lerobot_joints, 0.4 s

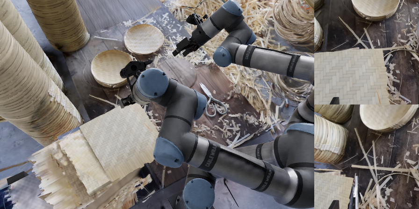R joints -64 -95 -103 -40 119 27, 556 22 339, 20 64 -74, 20 -77 -61, 87. L joints -44 -54 -111 -86 69 41, 374 308 427, 47 -3 -88, 0 -100 3, 88. Camera -120 488 1216, 47 -25 -85, -47 -88 0
{"right_j1.pos": -63.6, "right_j2.pos": -94.9, "right_j3.pos": -103.0, "right_j4.pos": -40.0, "right_j5.pos": 119.2, "right_j6.pos": 27.2, "right_grip.pos": 100, "left_j1.pos": -44.2, "left_j2.pos": -53.6, "left_j3.pos": -110.9, "left_j4.pos": -86.3, "left_j5.pos": 69.4, "left_j6.pos": 41.4, "left_grip.pos": 100}

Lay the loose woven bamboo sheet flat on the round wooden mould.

{"right_j1.pos": -59.5, "right_j2.pos": -116.8, "right_j3.pos": -97.9, "right_j4.pos": -20.8, "right_j5.pos": 139.2, "right_j6.pos": 33.1, "right_grip.pos": 100, "left_j1.pos": -44.2, "left_j2.pos": -53.6, "left_j3.pos": -110.9, "left_j4.pos": -86.3, "left_j5.pos": 69.4, "left_j6.pos": 41.4, "left_grip.pos": 100}
